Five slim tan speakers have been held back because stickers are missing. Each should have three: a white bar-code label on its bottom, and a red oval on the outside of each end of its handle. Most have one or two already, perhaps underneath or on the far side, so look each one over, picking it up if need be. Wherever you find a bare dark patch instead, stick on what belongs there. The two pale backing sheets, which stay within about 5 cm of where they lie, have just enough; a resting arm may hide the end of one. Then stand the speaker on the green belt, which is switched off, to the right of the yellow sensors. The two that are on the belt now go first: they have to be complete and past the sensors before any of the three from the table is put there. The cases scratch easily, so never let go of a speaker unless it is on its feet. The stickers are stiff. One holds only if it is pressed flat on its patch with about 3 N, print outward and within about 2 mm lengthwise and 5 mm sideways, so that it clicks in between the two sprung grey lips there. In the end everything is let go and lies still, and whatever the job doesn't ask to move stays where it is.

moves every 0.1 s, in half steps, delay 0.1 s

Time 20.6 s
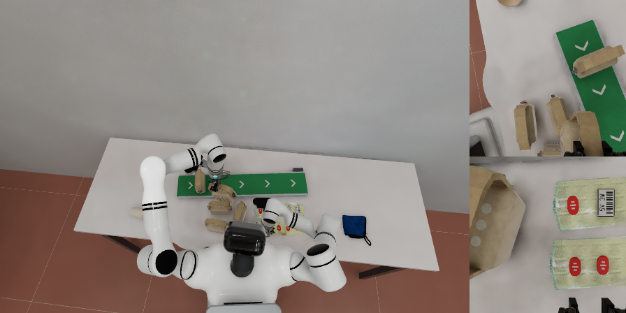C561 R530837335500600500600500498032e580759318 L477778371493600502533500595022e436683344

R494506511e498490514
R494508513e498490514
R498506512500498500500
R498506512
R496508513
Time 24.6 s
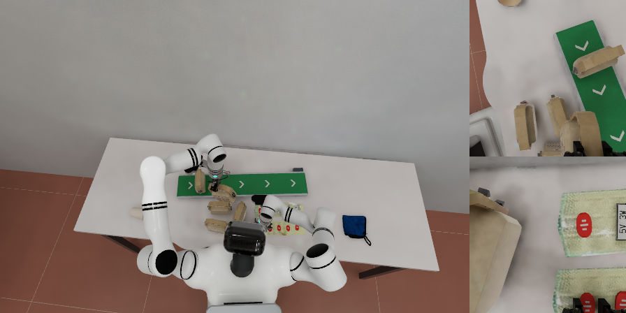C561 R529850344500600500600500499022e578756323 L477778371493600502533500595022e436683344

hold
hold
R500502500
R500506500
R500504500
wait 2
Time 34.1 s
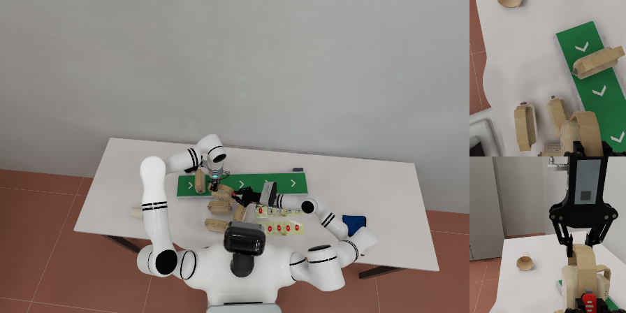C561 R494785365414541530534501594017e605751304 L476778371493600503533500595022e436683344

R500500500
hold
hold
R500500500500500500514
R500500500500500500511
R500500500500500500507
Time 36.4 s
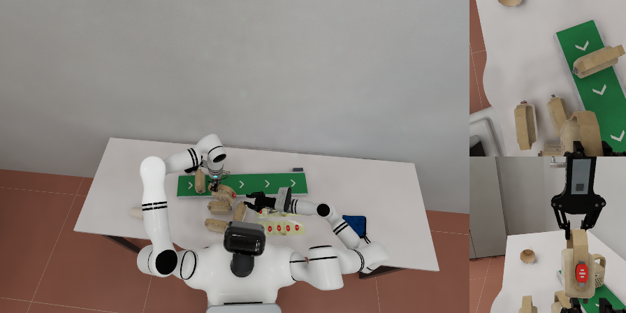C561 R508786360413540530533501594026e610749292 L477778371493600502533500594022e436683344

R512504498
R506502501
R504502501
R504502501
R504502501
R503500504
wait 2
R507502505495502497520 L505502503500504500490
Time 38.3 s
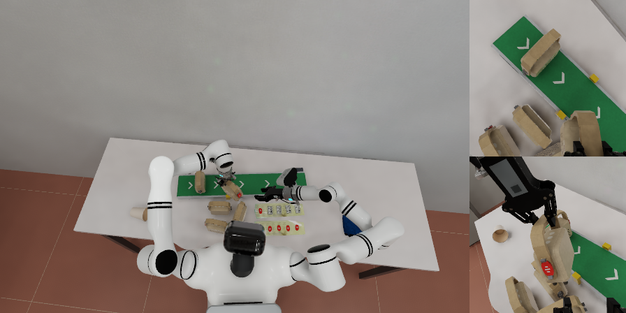C561 R524788368434571526563532571045e616726309 L489785381499598518575489566022e442688346

R532500513477520481500 L533520519510536503490
R533500517479522481500 L531520520510532503490
R533500519479524481500 L533520519511534504490
R535500521479524481500 L535518521511534504490e517528506
R534500523481524481500 L537518521511534504490e517530506
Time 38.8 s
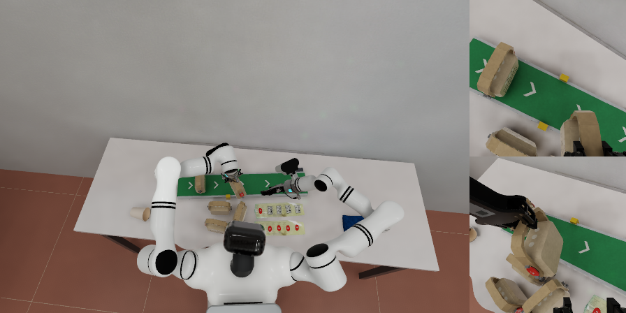C561 R532789371450584522580534549045e613715318 L496788386502596527590487541022e446691347

R533500521481526483500 L533522519509534507490
R531500520483526482500 L533522519509534507490
R533502519483528480500 L533520521511532506490
R531500522485528480500 L535518521513532506490
R529500522485528480500 L535520521513534508490
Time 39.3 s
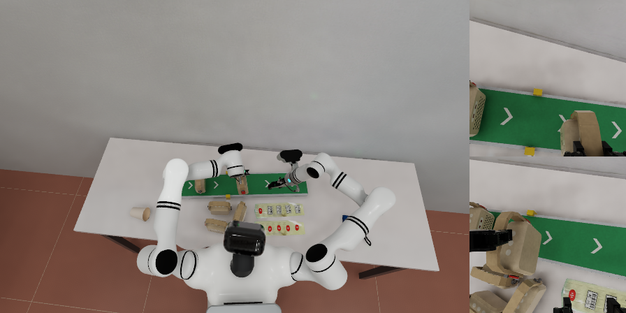C561 R541790376470594517594526520045e606708327 L503793393505593535599491510022e450697348

R529500520485528480500 L537522521513534508490
R529500520487528480500 L542536522511532508490e528544500
R527500518489526481500 L544546524511530508490e532556497
R514502510494516489500 L528538510507518505490
R507502507497510490500 L518538501500508502490
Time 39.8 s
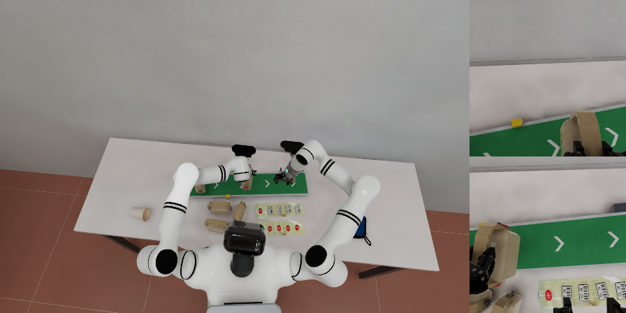C561 R549790381490599511599511493045e597704335 L512800399509589544598499482022e457705347

R511502506497512490500 L515538508
R511500508497510492500 L515540506500502500490
R509502505497508492500 L516534502
R507502503497508494500 L512528502
R502502502499504496500 L508522501e507530495
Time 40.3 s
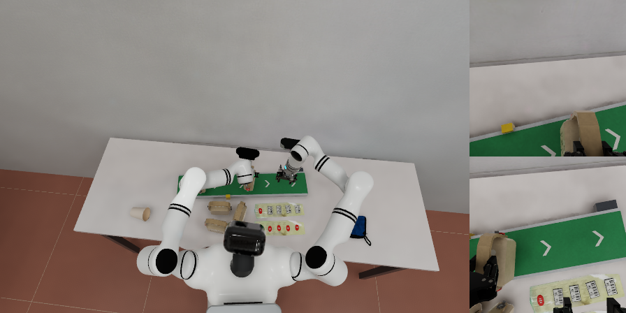C561 R552790383497600509598504483045e593703338 L515807401510589544598500479022e461711346

R504502501499504496500 L506518499e505528495
R504502501 L502518500
R504502501497504496500 L504518499
R506502501497504496500 L508516501
R504502501499504496500 L508516499
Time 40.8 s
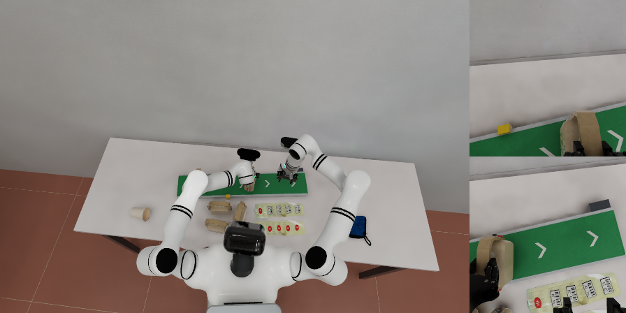C561 R553790384500600508598501479045e591703339 L516811402509589544598500479022e463716345

L506512497
L505508495
L504504497
hold
hold
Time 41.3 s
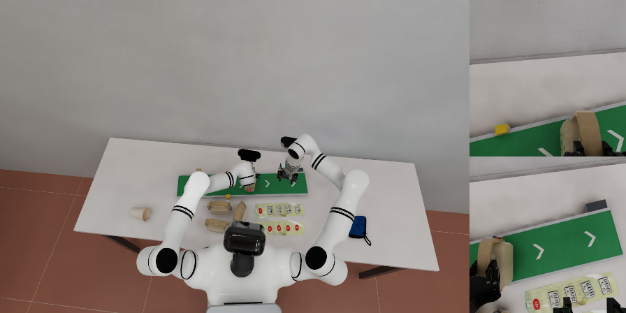C561 R554790384502600508597500478045e590703339 L517812402510589544598500479022e464717344

L504502497
hold
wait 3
L500504500
L500508500
L500508498
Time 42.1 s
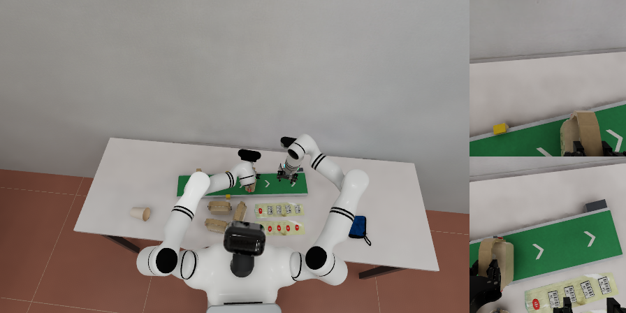C561 R554790384502600508597500478045e590703339 L517813402510589544598499479022e464717344

L498508500
L498508502
L498508500
L498508500
L500500500
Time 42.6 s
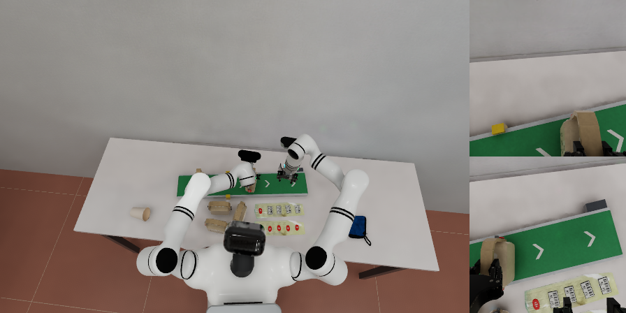C561 R554790384502600508597500478045e590703339 L517814403510589544598499479022e464718344

L500500500
hold
hold
hold
hold
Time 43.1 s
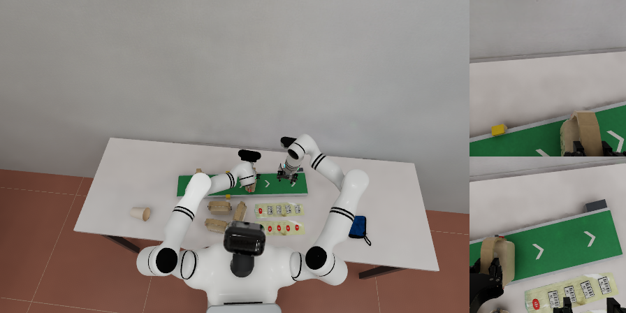C561 R554790384502600508597500478045e590703339 L517814403510589544598499479022e465719344

L500502498
L500504498
L500504498500500500521
L500504498500500500521
L500502498500500500518
L500500500
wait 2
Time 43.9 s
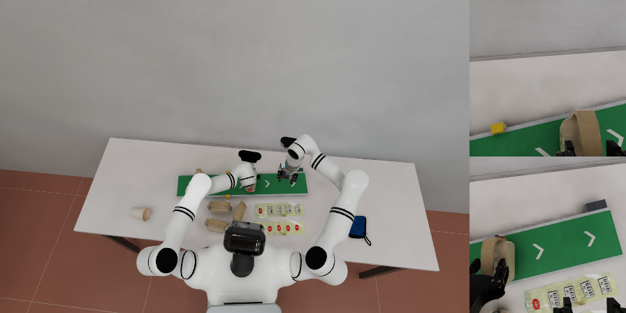C561 R554790384502600508597500478045e590703339 L518815402510589544598499479041e464718344

hold
L497488496
L497476490
L486456484500500500505
L478440477500498500505
L478448489
R496500501 L461466496500496500500
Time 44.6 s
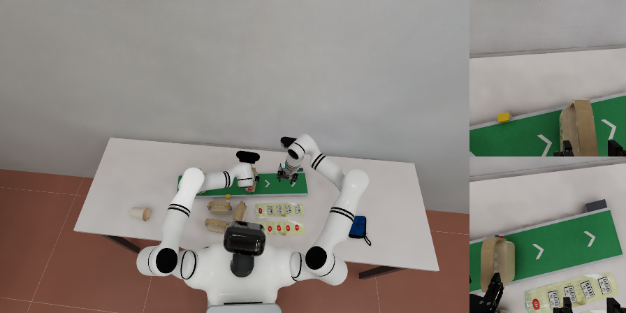C561 R554790384502600508597500478045e590703339 L515807397510590543598499480046e458712347

R492502501 L440482491496494501500
R490502501 L428486492496492501500
R482502503 L428488492496490501500
R470504504 L426490491496490501500
R466506505 L426492493494490501500
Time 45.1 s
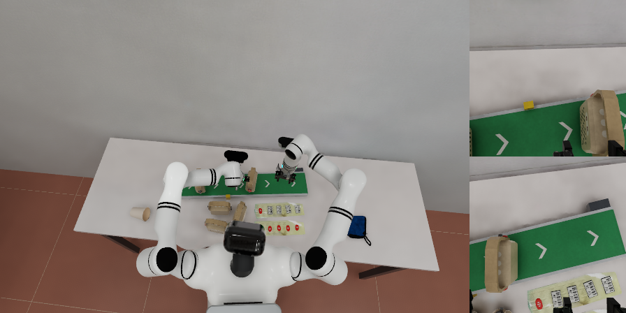C561 R551791384502600507597500478045e588703341 L501803393508591540599498485046e446707348

R458508504 L426492493494490501500
R448510506 L426490491494490501500e436494493
R444510504 L430490490496490501500e440494491
R442510506 L426494491496490501500
R440510507 L426492489494490501500
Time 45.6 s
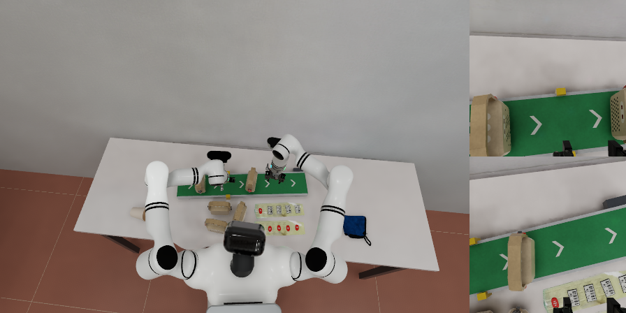C561 R539793385502600507597500477045e579705344 L484802390505593536600498492046e432704347

R442510504 L428492488494490501500
R442510504 L430490490496490501500
R440512505 L428492488494490501500
R442512504 L430492490494490501500
R452510503 L440492491496490501500
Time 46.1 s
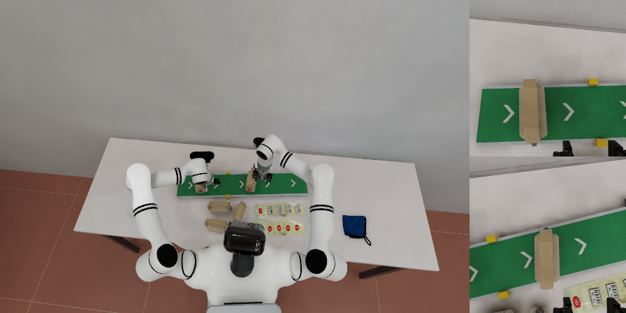C561 R525795386502600507597500477045e566707347 L466800386501595531600499500046e419700343

R464506503 L454492493498492500500
R472504504 L465494493
R478504503 L471496494498496500500
R482502503 L475496496
R486502502 L482496499
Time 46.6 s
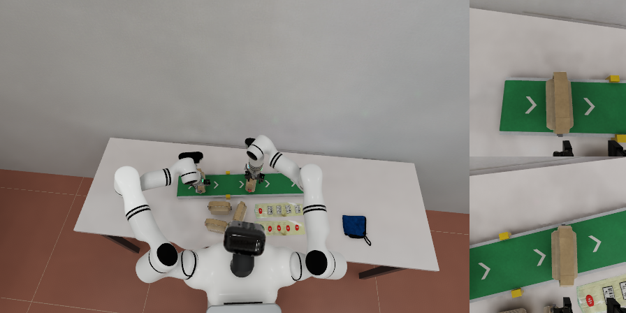C561 R518797387502600507597499478045e558709347 L456799384499596529600499505046e412698339

R488502504 L484496498498498498500
R488502504 L486496498
R488502504 L484496500500496500500
R488500504 L486496500
R490500503 L490498499500498500500
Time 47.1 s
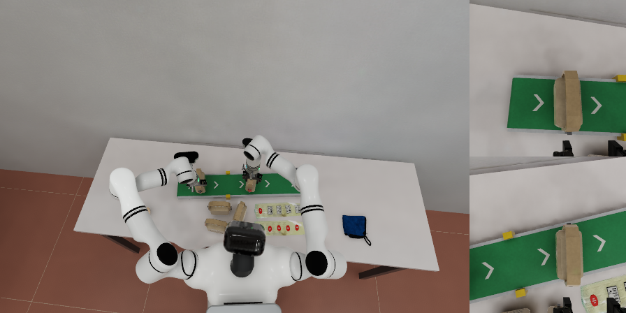C561 R515797387502600507597499478045e555709347 L452799383499596528600499506046e409697338

R492500501 L494498501
R496500501
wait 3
R499506510504498501500 L499504510504500499500
R501512518506498499500 L499512518506500501500
R507528531514500496500 L495528537514500502500
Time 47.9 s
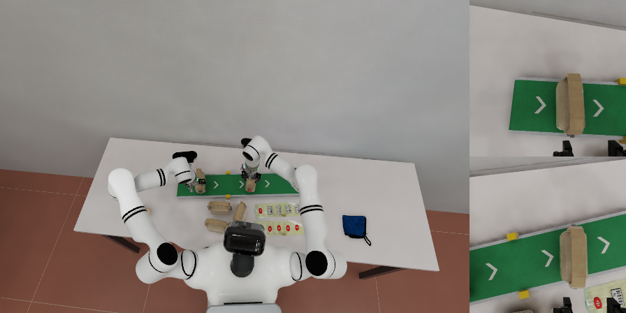C561 R514798389502600509598500479045e554710347 L451799385499596530600499507046e409697337

R508540543521500495500 L498538553520500501500
R504530526514498498500 L499528533512502500500
R503528522510498499500 L502528526510502501500
R504530528512500496500 L499528535512500502500
R506532525510500497500 L500532530510500503500
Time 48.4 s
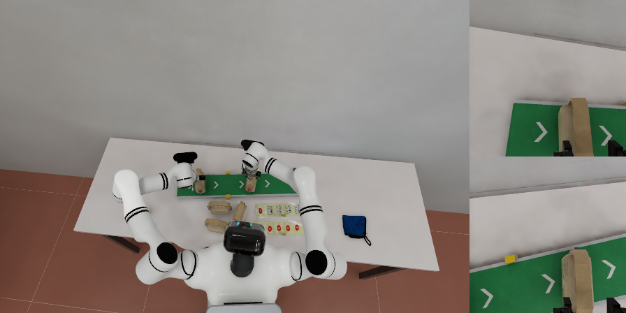C561 R516805397504597522598500479045e555713347 L450805395498591542600499508046e409704338

R503524520508500499500 L503524524508502501500e500538498
R504524512 L502524514e497536496
R503522506 L499524508
R503520504 L501520506
R503516506502500498500 L503516506
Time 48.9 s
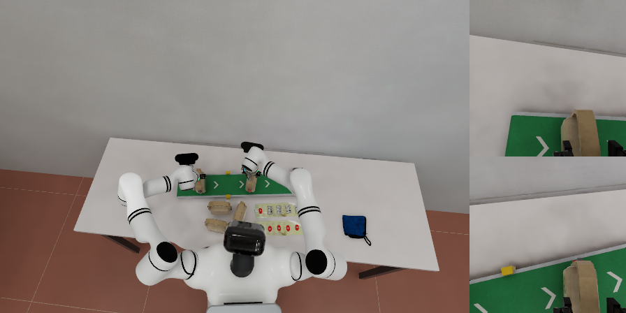C561 R516811401505596527598501479045e553717346 L450811400497588547600499507046e410711339

R503512504 L500512502
R502510502 L500512502
R503512504 L501514506
R505516503 L501516504
R502512502 L502512502
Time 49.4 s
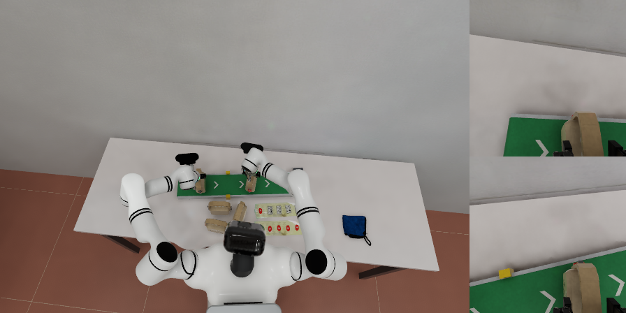C561 R516814402506596528598500479045e552719346 L450814402497588547600499507046e411713339

R502506500500500500460 L502506500500500500460e497514496
R502502500500500500460 L502502500502500500460e495512497
R502502500500500500468 L499504496500500500467
R502500502500500500479 L501506494498500500479
R502500502500500500479 L501506494498500500479
